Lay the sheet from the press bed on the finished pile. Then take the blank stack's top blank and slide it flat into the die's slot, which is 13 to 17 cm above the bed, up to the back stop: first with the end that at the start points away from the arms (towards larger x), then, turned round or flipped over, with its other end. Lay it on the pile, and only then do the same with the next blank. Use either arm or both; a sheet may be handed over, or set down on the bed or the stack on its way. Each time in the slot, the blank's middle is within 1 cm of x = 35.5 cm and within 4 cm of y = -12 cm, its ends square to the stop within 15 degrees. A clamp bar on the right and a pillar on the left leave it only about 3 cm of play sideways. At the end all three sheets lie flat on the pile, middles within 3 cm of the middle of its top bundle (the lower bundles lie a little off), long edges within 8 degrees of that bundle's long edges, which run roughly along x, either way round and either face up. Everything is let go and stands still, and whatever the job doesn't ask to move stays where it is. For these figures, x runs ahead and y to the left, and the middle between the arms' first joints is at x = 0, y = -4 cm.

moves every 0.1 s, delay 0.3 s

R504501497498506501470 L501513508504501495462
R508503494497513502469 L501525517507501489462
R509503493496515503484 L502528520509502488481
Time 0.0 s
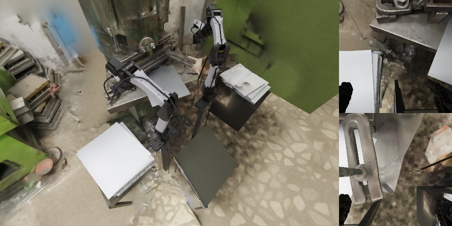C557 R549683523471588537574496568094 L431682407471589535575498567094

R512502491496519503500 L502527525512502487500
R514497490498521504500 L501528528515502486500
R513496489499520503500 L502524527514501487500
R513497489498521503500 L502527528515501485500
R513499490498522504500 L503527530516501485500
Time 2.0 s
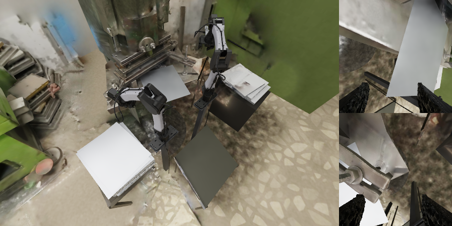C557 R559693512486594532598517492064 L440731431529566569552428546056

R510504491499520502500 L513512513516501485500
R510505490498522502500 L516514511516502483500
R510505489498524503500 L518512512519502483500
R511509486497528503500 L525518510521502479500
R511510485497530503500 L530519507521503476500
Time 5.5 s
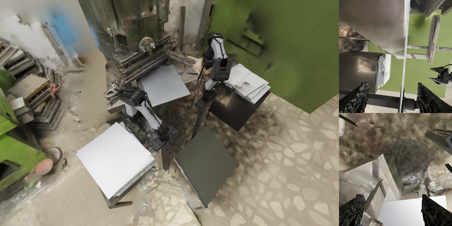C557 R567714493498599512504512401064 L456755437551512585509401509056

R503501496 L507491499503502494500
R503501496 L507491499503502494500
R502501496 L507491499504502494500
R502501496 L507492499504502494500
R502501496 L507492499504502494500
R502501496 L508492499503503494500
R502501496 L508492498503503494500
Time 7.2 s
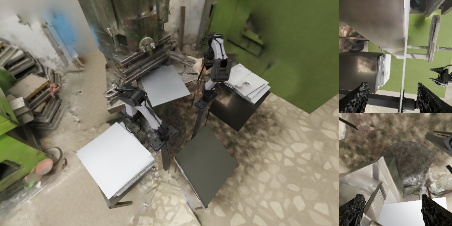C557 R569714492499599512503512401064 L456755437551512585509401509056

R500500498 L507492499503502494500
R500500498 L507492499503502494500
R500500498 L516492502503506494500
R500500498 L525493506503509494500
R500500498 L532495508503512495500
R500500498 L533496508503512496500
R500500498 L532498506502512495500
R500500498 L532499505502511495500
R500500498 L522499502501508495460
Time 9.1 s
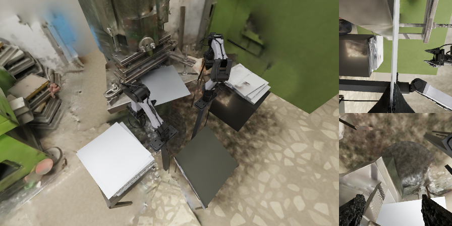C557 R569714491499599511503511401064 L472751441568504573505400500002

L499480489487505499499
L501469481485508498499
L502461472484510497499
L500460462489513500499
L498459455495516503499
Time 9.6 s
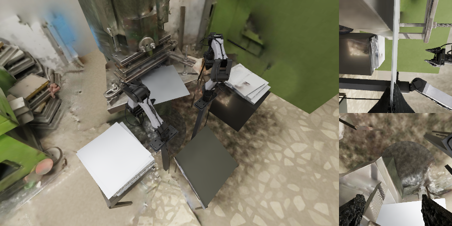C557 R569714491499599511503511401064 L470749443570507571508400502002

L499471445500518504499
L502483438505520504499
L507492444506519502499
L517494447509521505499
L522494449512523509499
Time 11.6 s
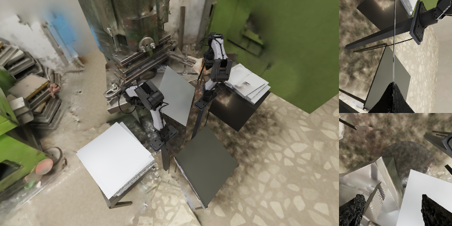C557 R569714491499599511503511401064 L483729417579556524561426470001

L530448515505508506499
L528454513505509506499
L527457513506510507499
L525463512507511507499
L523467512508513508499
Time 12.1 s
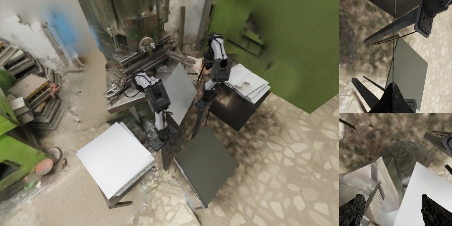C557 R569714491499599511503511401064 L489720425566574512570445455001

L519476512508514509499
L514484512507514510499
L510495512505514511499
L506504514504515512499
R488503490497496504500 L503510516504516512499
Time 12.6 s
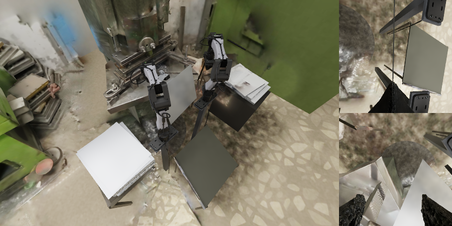C557 R569714491499599511503511401064 L493716430548588504571464439001

R477507481493491508500 L501512517505517512499
R474508478492490509500 L501506516506515508499
R467510470489488512500 L502509516507516508499
R463513464487486515500 L503514514506518508499
R467513466487488513500 L504513512505516506499
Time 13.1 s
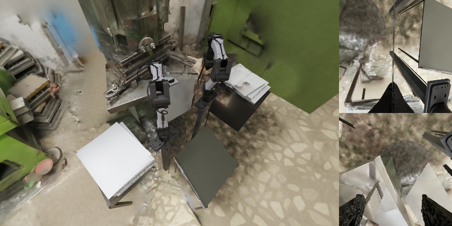C557 R567715490498600509505510401064 L493724431527596493565477428001

R467513465486488514500 L505508507503511502499
R468512467487488514500 L505500504502507499499
R469512467487488514500 L505494503503505497499
R475509472489490511500 L507493502503504496499
R478507475490491510500 L508493502502503496499
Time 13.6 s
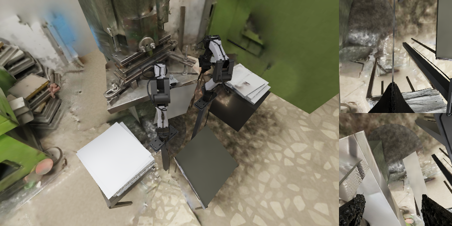C557 R557717482486599499518501402064 L492731435513599493556486418001

R480507477490492510500 L508493501502503496499
R481508477490493509500 L508493500502503496499
R483508478490493508500 L508493500501503496499
R484508479490493508500 L508493500501503496499
R485508480490494507500 L508493500501503496499
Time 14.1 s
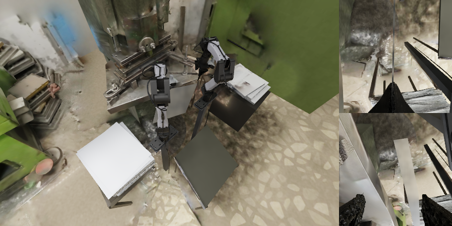C557 R550718477478597490527496404064 L491731435512599493555488417001

R485508480490494507500 L508493500501503496499
R485508480490494507500 L508493500501503496499
R488507482491495506500 L508493500501503496499
R490507484491496505500 L507493500501502496499
R492506486492497504500 L506493500501501496499
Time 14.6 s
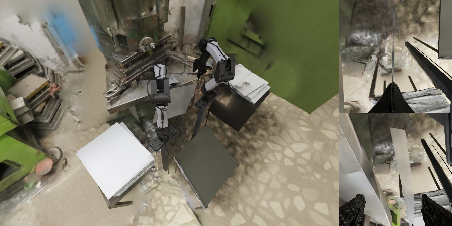C557 R546719474474595485533494406064 L491731435512599493554488417001

R493506486492497504500 L505493500501500496499
R493506486493497504500 L505493500501500496499
R493506486493497504500 L505493500501500496499
R494506486493498503500 L505493500501500496499
R494506486493498503500 L505493500501500497499
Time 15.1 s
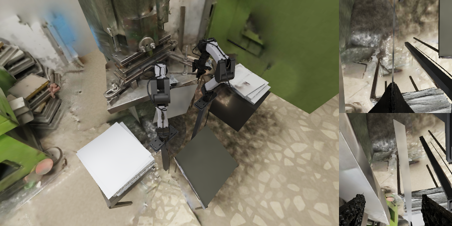C557 R545719474472595483534493406064 L492731435513599493552488416001

R494506487493498503500 L505493500501500497499
R494506487493498503500 L504493500501500497499
R494506487493498503500 L503493500
R494506487493498503500 L503493500
R494506487493498503500 L503494500
R495504489494498503500 L503494500
R497502492496499502500 L503494500
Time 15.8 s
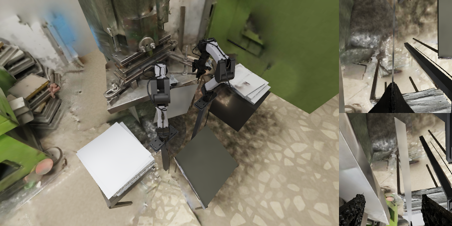C557 R545720473472594483535493406064 L492731435514599493552487416001

R498501495 L503493500
R499501495 L503494500
R500500496 L503494500
R500500496 L502494500
R500500496 L502494500
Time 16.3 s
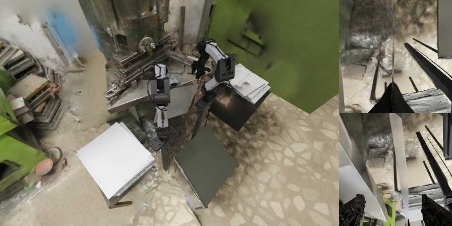C557 R544721471470593478536490407064 L493731435514599493552487416001

R500500497 L502494500
R500500497 L502494500
R500500497 L502494500
R500500497 L501494500
R500500496 L501494501
R500500497 L500495501
R500500497 L500496501
R500500498 L500497501
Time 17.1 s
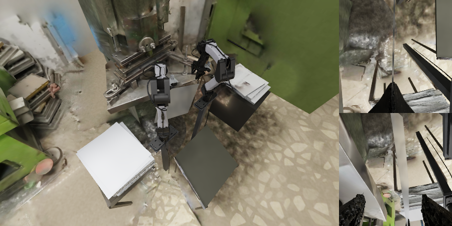C557 R544721471470593478536490407064 L493731435515599493552486416001

R500501498 L500497501
R500500498 L500497501
R500500498 L499497501
L500497501
L500497501
L500497501
L500497501
L500497501
R490509493497497503500 L499497501
R480518486494494506500 L499497501
R471525483492492509500 L499497500
R473519494496496509500 L500498500
R470517497497497511500
R466517495497497512500
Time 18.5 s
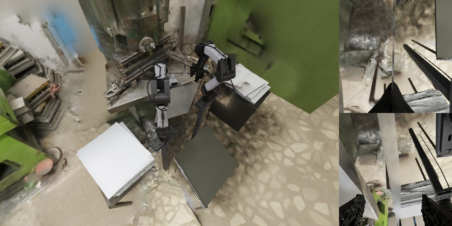C557 R541724465470590468543483411064 L493730435516599494552486416001

R462520489495495513500 L499498500
R469514496497498511500 L499498500
R472516501500502509500
R475519502503504507500
R475525498503504505500
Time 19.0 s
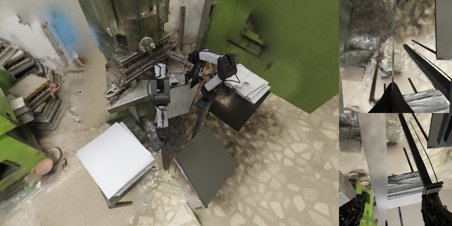C557 R532733456467583454555477419064 L493730435516599493552486416001

R474526499504505505500
R477516507505506506460
R480506512505506506460
R484499514505505506460
R489499509503503504475 L500499505
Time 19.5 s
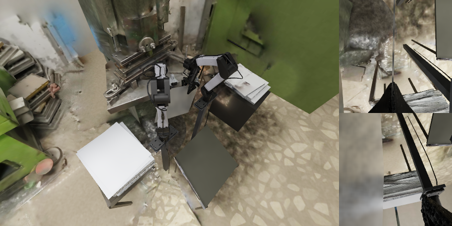C557 R527742450467581452556476421054 L493730435516599493552486416001

R491499507502502504487 L500499505503499500499
R494499504501501503500 L499500507503499501499
R494499504501501503500 L499501507503499501499
R494499504501501503500 L499501507503499501499
R494499503501501503499 L498501507503499501499
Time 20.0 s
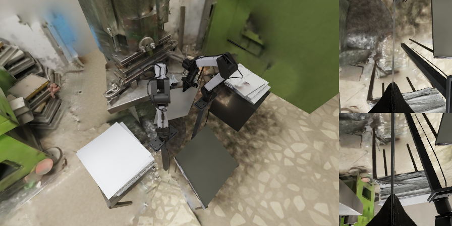C557 R524743452463581456554480418001 L494730433516598491551484416001

R495499503501501503499 L498501507503499501499
R494499503501501503499 L499501507503499501540
R494499503501501503499 L499501507503499501540
R493497504501501503499 L496503505501499502528
R489493504500501506499 L493512499497499504500
R487491503499501507499 L491518496494499505500
R486490503499501508499 L490518495494499506500
R486490503499501508499 L490519495494499507500
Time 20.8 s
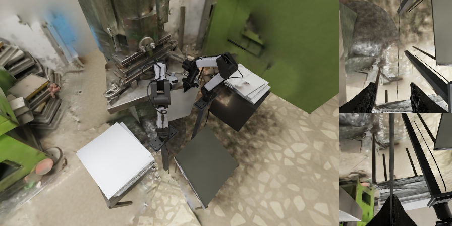C557 R526745453466584457553479418001 L496725436521598499551489415042

R486490503499501508499 L490519495494499507500
R486490503499501508499 L487504499495499507500
R486490503499501508499 L484490502495499507500
R487490503499501508499 L483484502495499507500
R497481513504503501499 L482479496493499507500
R508471522509506494499 L480479489489499507500
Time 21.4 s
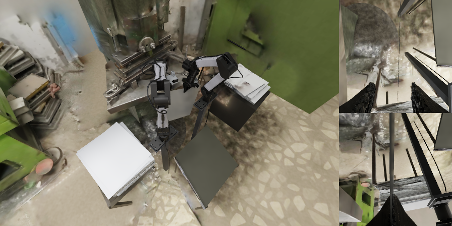C557 R526746453466584457553479418001 L496723438522598502551490414043

R519464527513507489499 L482493487487499506500
R530463528516509486499 L485511487485499506500
R533472519512508485499 L488530485482499506500
R541478515511507482499 L488532488483499506500
R545481514511507480499 L488532492484499506500
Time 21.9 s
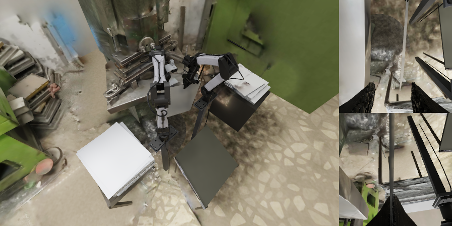C557 R525740457466586463551484415001 L494704443521597514551502414043

R540483513511506483499 L488531493485499506500
R542483518514506482499 L488531494486499506500
R544484522515506481499 L488531495486499506500
R541485522514505482499 L488531495486498506500
R545485524514505481499 L488531495486498506500
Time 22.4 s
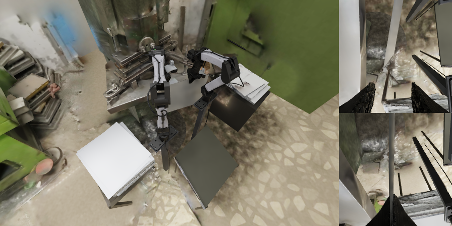C557 R537732464478595479538488408001 L494703440521597510550498414043

R548485525515506479499 L488531495486498506500
R546485524514505480499 L488531495486498506500
R550483523513506478499 L488531495486498506500
R555482523513507477499 L488528495487498506500
R554481521512507477499 L489522494490499506500
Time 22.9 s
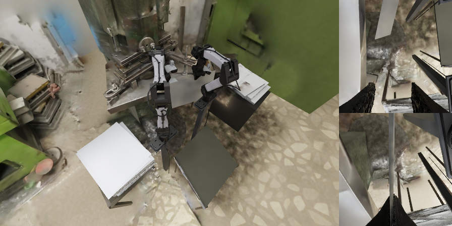C557 R548729471491599490527493404001 L494704440521597510550498414043

R558480517511507476499 L491512495494499505500
R561478514510508475499 L493506495496499504500
R561478512509508476499 L493506496497499504500
R563475509509510475499 L493506496497499504500
R565473507508511475499 L493506496497499504500
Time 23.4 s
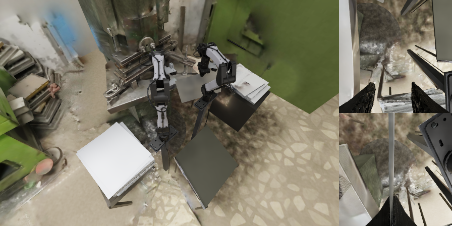C557 R561726477504600498514497401001 L492710440519598501551491414043

R560473505507510476499 L494506496497499504500
R562473501506513476499 L494505496497499504500
R564472497506515476499 L495504497497499503500
R557474496505513478499 L496503497498499502500
R556474493505515478499 L496503498498499502500
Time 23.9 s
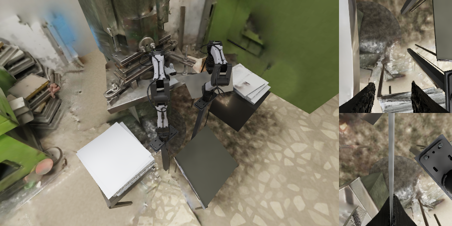C557 R576723480514599501497501400001 L492710440518598501551491414043

R556475491505517479499 L496503498498499502500
R556476490506522482499 L497503498498499502500
R555477490506524483499 L497503498498499502500
R549479493507523486499 L497503498498499502500
R544482496507522489499 L497503498498499502500
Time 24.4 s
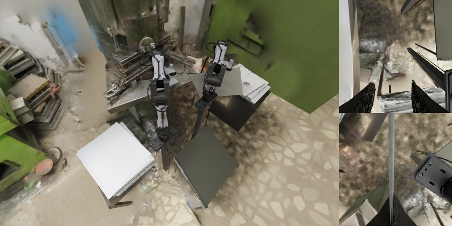C557 R590721476520598497473503404001 L491710439518598501551491414043

R539486499508522492499 L497503498498499502500
R536489502509522494499 L497503498
R534491502509522496499 L498503498
R533492502509523497499 L499503498
R530490503507517493499 L499503498
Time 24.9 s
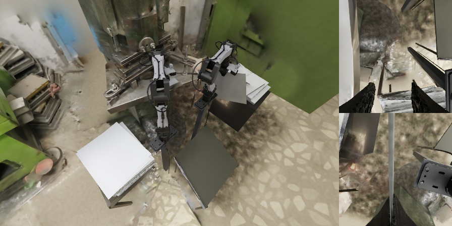C557 R599720472515599496444505417001 L491710439517599500551492414043

R528490503506516493499 L500502499
R528490502506516493499
R528491500506517494499
R529492499506517495499
R528492499506517496499
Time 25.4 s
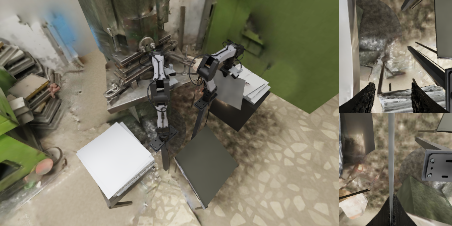C557 R602722472504600501426504433001 L491711439516599500551491414043

R527492500506516496499
R525491501504511494499
R522489501502507491499
R521488501501504490499
R521488499500504489499
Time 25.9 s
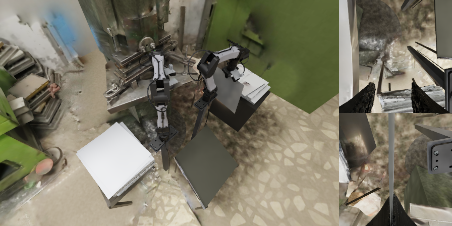C557 R605724471496600508414501449001 L491711439516599499552491415043

R520489499499503489499
R521489498499503489499
R521489498499503489499
R520489498499503489499
R520489498499503489499
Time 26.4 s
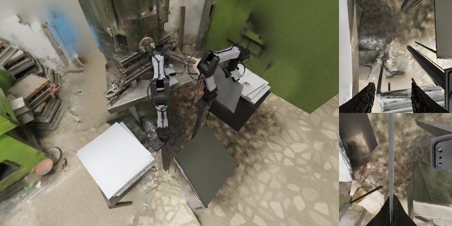C557 R606724472496599510413501451001 L491711439516599499552491415043

R520489498499503490499
R520489498499503490499
R520489498499503489499
R521489498499503489499
R500500500500500500499
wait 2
R503500496
R505500494496501497499
R505500493496501497499
R505500493496501497499
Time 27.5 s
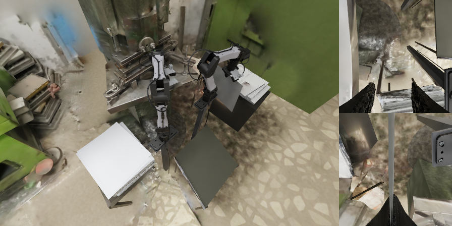C557 R605724474494599514413501451001 L491711439516599499552491415043

R505500493496501497499
R505500494496501497499
R505500494496501497499
R504500494497501497499
R504500495497501498499
R504500495497501498499
R504500495497501498499
R504500495497501498499
R504500495497500498499
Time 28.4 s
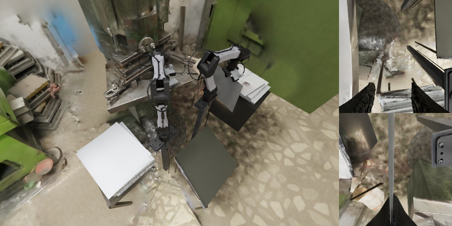C557 R605724473494599513413501451001 L491711439516599499552491415043

R504500495497500498499
R504500496497500498499
R503500495497500498499
R504500495497500498499
R504500495497501497499
R504500495497500497499
R504500496497500498499
R504500495498501498499
R504500495498501498499
R504499495497500497499
R503500496497500497499
R508498493496501495499
R517496487493503491499
R521495485491504489499
R519495487492503490499
R517494490495503491499
R515494494497503492499
R514494496498502493499
R513494497498502493499
R513494497498502493499
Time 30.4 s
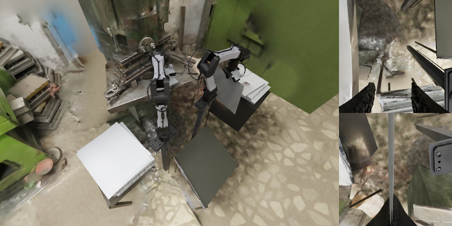C557 R607724470497600507412501452001 L491711439516599499552491415043

R513494497498502493499
R513494497498502493499
R513494497498502493499
R513494497498502493499
R511494499499501494499
R509494500500501496499
R507495501501501497499
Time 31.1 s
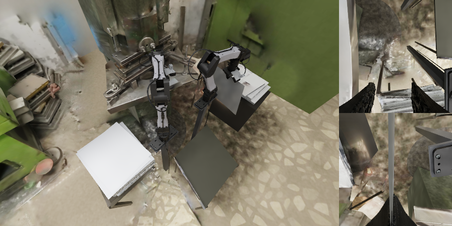C557 R607724469499600505412501452001 L491711439516599499552491415043

R506495502501501497499
R505496501501500497499
R505496501
R505496501
R505496501
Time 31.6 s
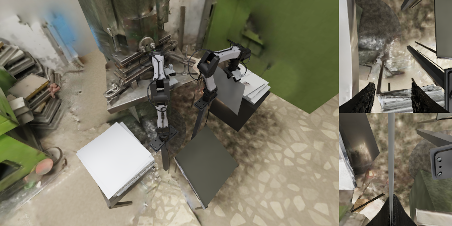C557 R608724469501600504412503453001 L491711439516599499552491415043

R505496501
R504496501
R504497501
R503498500
R502499500
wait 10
R506500507505499495499 L489506492499493502500
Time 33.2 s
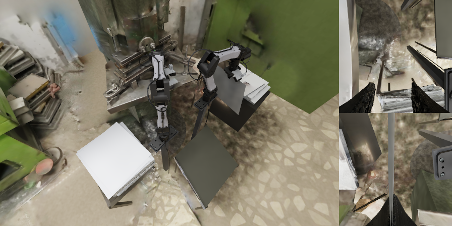C557 R610723469502600505412504454001 L491711439516599499552491415043

R513500513509499490499 L477513485498486503500
R514501514509498490499 L477511486499485504500
R516505518511497489499 L472505489504482506500
R517510521512496489499 L471502490508481507500
R513511519511496492499 L475500492508484506500
R517508524514495490499 L472503491507482507500
R522505530517494487499 L471507491507481508500
